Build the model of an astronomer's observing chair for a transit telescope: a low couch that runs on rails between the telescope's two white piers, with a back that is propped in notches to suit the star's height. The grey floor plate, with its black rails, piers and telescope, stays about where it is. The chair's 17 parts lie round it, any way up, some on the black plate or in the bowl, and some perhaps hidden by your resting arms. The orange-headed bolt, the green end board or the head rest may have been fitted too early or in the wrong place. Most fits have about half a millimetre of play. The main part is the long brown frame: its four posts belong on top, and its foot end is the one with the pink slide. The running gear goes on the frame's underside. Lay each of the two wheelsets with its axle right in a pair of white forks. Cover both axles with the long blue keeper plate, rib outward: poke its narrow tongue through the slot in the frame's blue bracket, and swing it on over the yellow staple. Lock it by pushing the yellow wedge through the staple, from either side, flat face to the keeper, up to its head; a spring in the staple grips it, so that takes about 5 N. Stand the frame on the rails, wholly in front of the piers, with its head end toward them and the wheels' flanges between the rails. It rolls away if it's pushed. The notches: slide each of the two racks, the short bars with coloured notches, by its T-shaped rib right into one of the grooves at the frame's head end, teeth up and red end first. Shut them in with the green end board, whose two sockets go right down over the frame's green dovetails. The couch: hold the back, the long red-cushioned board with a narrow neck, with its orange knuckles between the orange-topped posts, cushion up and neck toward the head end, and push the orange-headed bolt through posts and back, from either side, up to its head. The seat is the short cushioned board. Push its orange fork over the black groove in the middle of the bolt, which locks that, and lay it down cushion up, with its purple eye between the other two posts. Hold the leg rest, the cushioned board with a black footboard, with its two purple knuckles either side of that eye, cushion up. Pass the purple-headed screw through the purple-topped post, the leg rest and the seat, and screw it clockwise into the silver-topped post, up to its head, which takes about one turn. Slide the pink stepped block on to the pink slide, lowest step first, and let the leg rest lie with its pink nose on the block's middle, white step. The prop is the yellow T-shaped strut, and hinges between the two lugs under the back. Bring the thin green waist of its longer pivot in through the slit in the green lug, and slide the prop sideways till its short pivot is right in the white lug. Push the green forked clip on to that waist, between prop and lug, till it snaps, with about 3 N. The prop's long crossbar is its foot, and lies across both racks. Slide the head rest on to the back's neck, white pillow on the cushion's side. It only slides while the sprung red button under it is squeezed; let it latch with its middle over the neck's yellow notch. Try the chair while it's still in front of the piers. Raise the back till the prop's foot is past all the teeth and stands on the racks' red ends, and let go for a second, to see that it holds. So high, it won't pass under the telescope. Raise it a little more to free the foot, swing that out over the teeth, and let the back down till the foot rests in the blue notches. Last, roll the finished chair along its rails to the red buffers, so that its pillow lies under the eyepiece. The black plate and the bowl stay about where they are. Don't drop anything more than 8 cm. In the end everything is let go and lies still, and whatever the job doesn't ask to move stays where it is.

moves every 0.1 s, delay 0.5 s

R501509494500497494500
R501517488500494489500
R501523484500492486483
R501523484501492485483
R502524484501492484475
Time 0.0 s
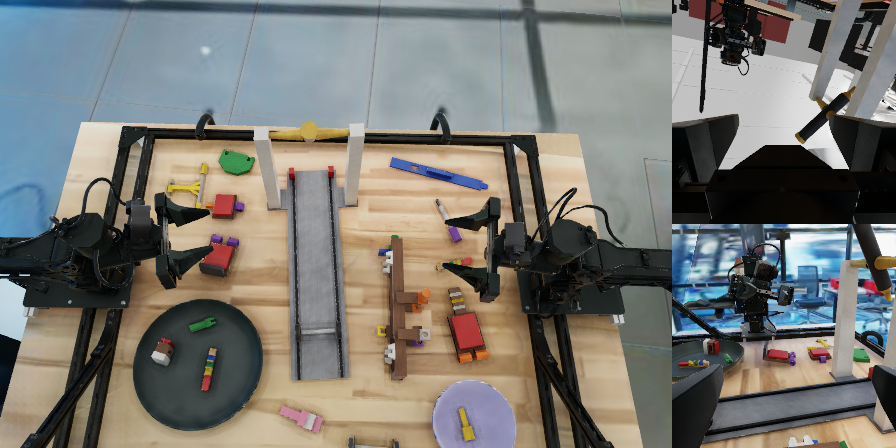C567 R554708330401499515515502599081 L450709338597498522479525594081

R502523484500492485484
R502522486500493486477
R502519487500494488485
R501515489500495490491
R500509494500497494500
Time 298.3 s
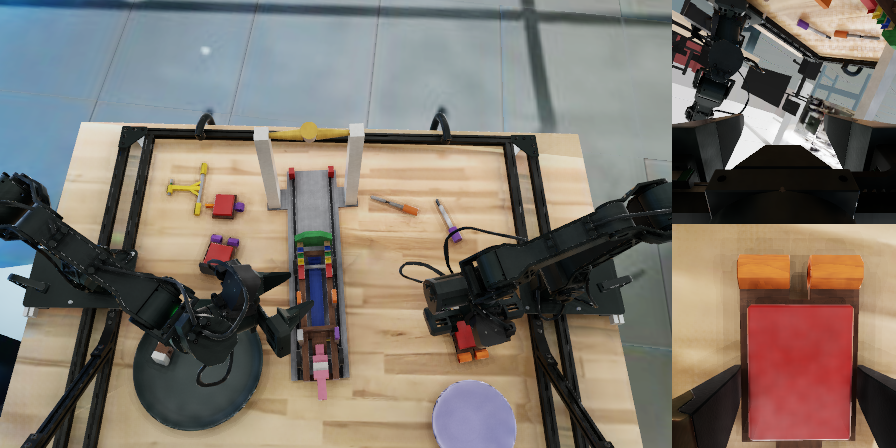C567 R573750302505597475401500483059 L491699307585530544447540575071

R465486499485511503490
R475490500490508502490
R476490500490507501490
R469488500488509501490
R472489500490508502490
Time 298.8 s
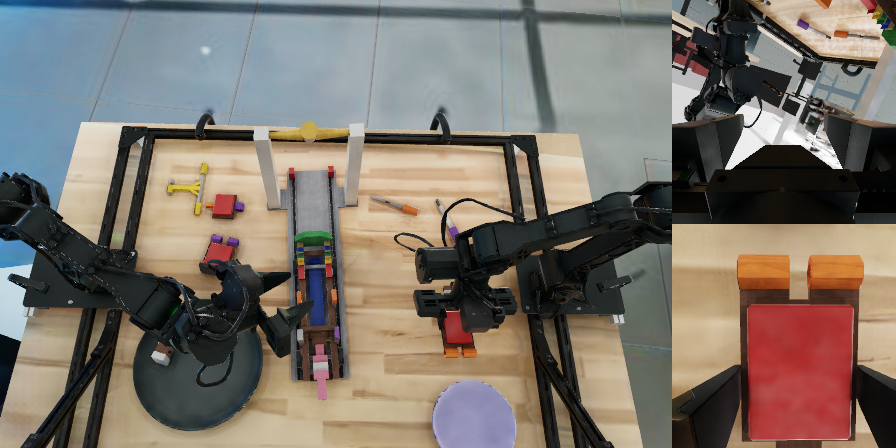C567 R563743301494587452400495504059 L491699307585530544447540575071

R473489500490508502490
R468486501488509502490
R473488501489508502490
R473488501489508501490
R469486502487510502490
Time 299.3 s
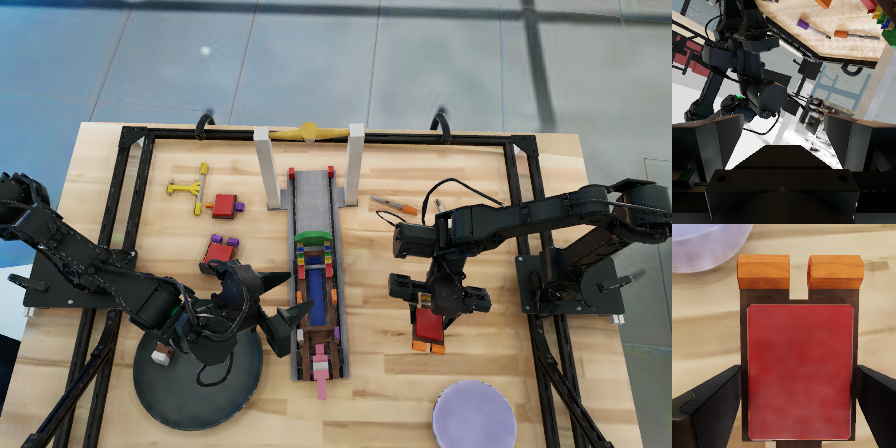C567 R548738301483576438402495521059 L491699307585530544447540575071

R475488502490508502490
R477488502489508502490
R472485503486510502490
R469481505483512502490
R472481506483512502490
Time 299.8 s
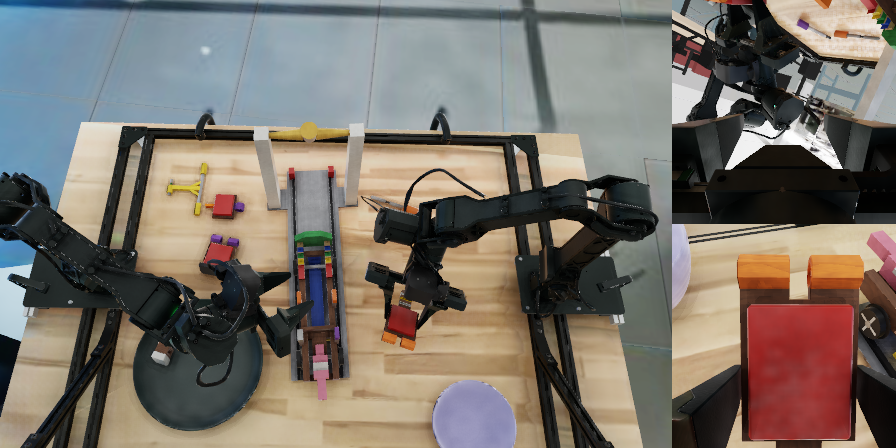C567 R534732301470562428407497536059 L491699307585530544447540575071

R477483506484512502490
R479483507484513502490
R482482507484513502490
R484483507483512502490
R486483507483512502490
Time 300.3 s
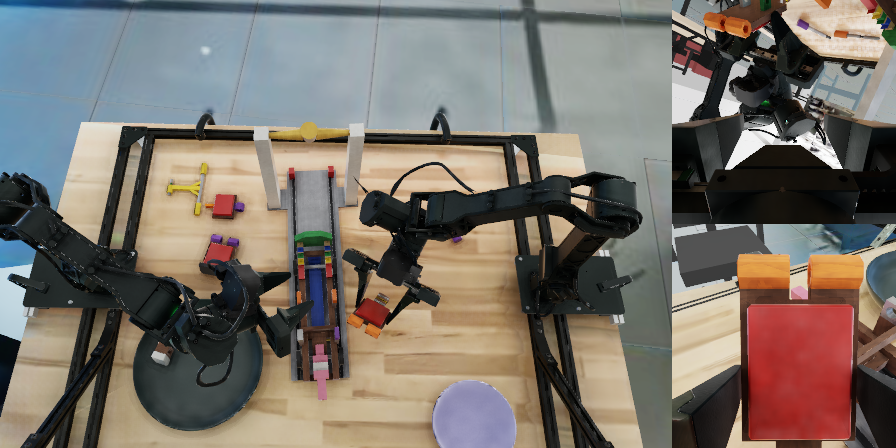C567 R521725303454543422415505553059 L491699307585530544447540575071

R487483507484512502490
R488483508484513503490
R488484508484513503490
R485484507483512502490
R483483507483512502490
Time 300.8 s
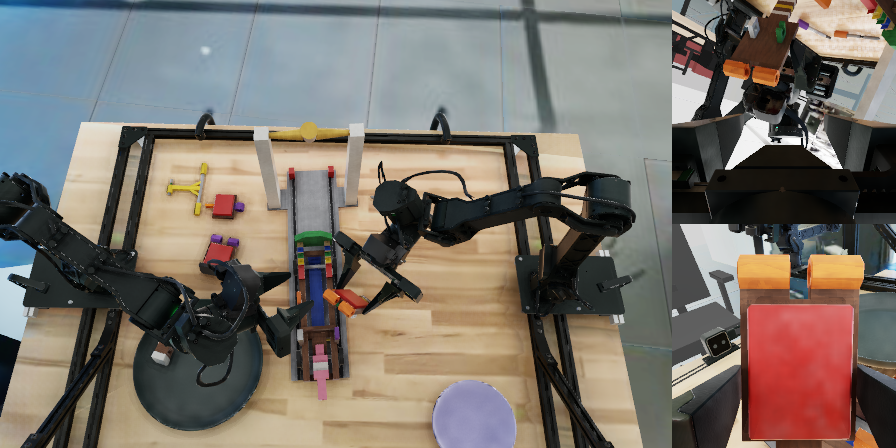C567 R511716306435518426429519567059 L491699307585530544447540575072

R489490504490508501490
R496496501497503501490
hold
hold
hold
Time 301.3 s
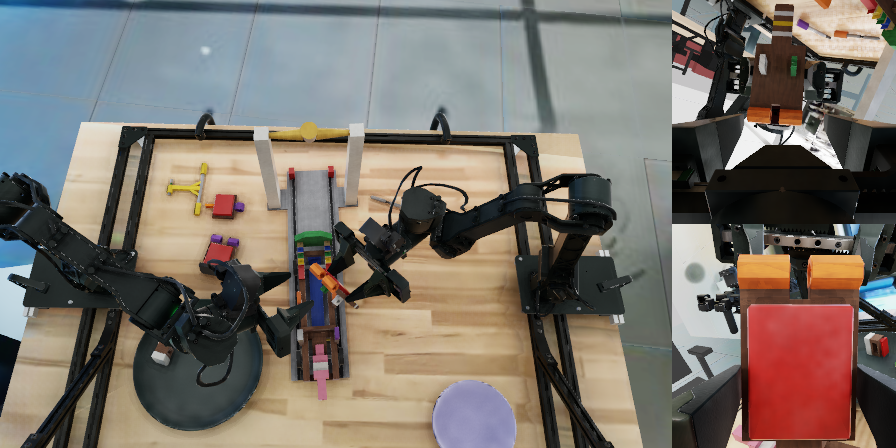C567 R504708310420497441444537574059 L491699307585530544447540575072

hold
hold
hold
hold
hold
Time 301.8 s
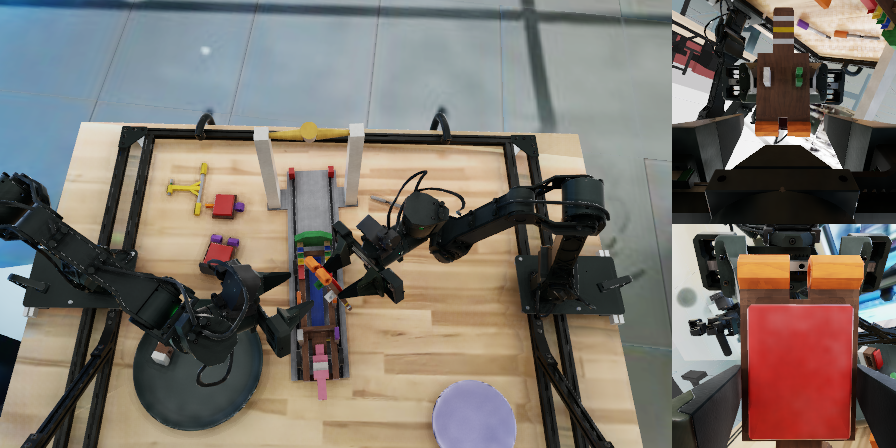C567 R503708310418495443446539575059 L491699307585530544447540575072

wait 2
L504502502
L508503504
L509503505
L508503504
L505502503
L505502502
L506502503
L506502503
L505502503
L505502501
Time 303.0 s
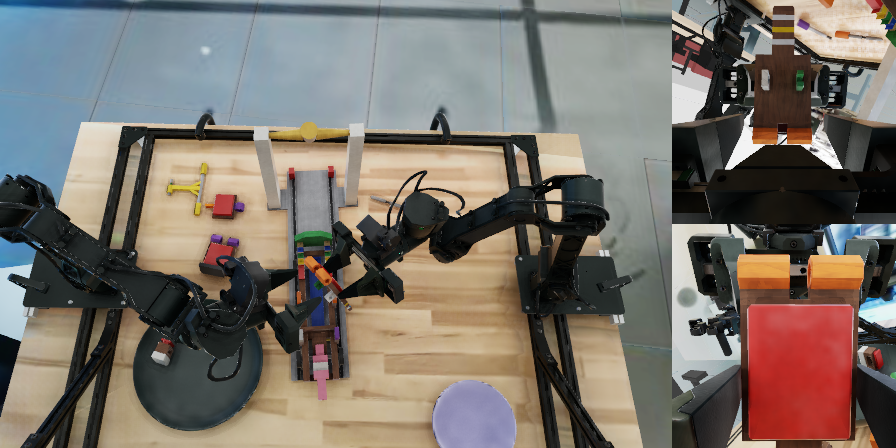C567 R503708310418495443446539575059 L495701309584530544447540574072

L505501502
L504501502
L503501501
L504502501
L505501502
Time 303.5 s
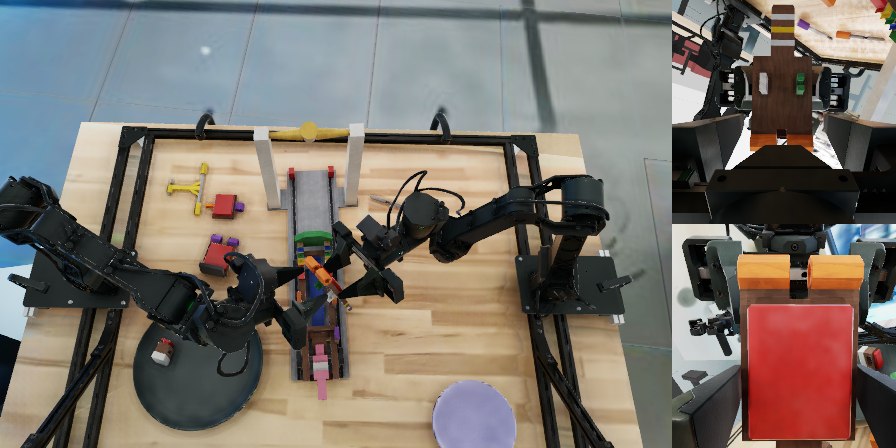C567 R503708310418495443446539575059 L497702310585530544447540575072

L505501503
L504502502
L504501502
L504501502
L505500502
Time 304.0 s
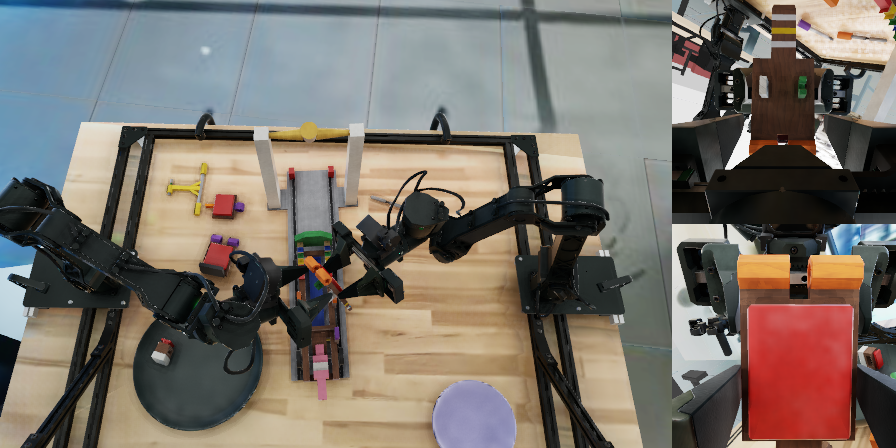C567 R503708310418495443446539575059 L499702311584530544447540574072

L503501502
L501500501500500500460
L501501500500501500460
L501501499500501500460
L500501500500500500460
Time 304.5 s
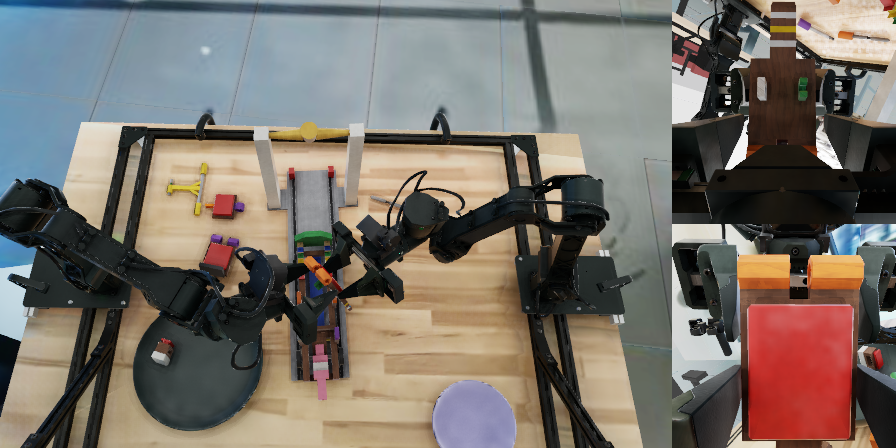C567 R503708310418495443446539575059 L501703313584530544447540574072

L500500499500500500460
L500500499500500500460
hold
hold
hold
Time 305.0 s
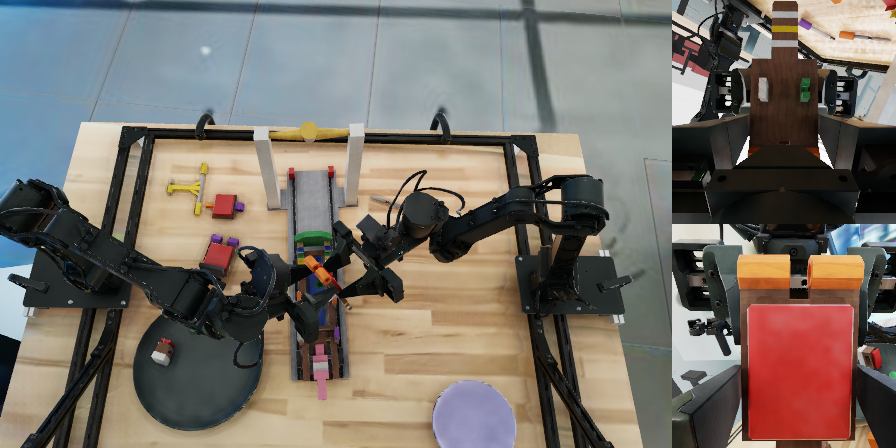C567 R503708311418495443446539575059 L502703313585530544447541574059

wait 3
R500500500500500500514
R500499500500500500513
R500499500500500501511
hold
R500502501
R500502500
R500503501
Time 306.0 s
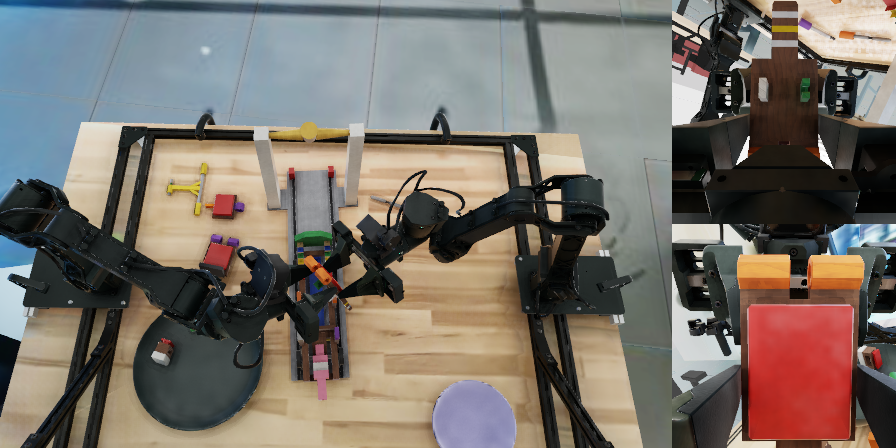C567 R503707310418494443446538575069 L502703313585530544447540575059

hold
hold
hold
R505501503 L500500500496500503490
R510501507 L499502499492500505490
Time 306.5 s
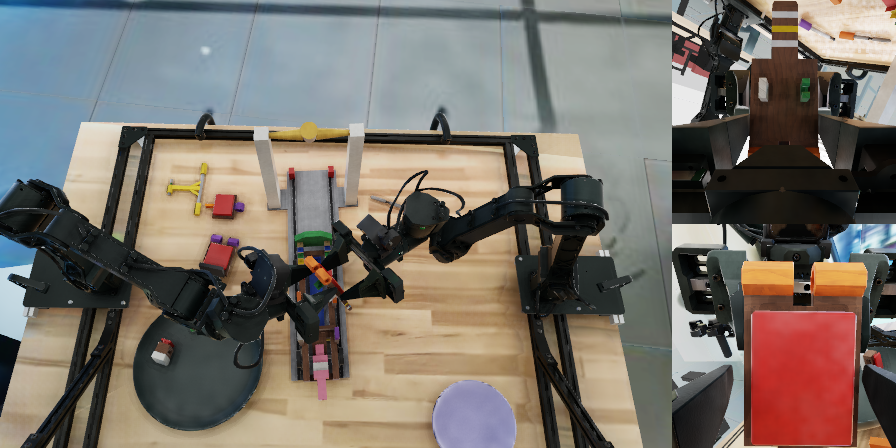C567 R503707310418494443445538575070 L502703313585530544447540575059

R512501508 L499501499490499505490
R511501508501500499500 L499499499490499505490
R511502509501501498500 L499497498490500506490
R511502508501502498500 L499497498491500506490
R512503508502503498500 L499498498490500505490
R511503510503504498500 L499497499490499505490
R510504509502504497500 L500497498490500506490
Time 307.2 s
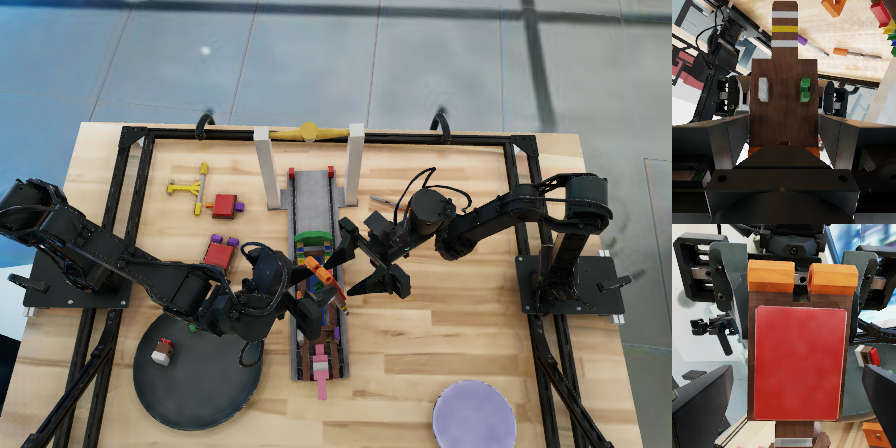C567 R507708313418494443446538575070 L501704312581541541443545569059

R509505509502505496500 L499497498490499506490
R509506510503506496500 L499497498490499506490
R508507510504506496500 L499496499491500505490
R508508510503506496500 L499497499490500505490
R508508510503506496500 L499498498490499506490
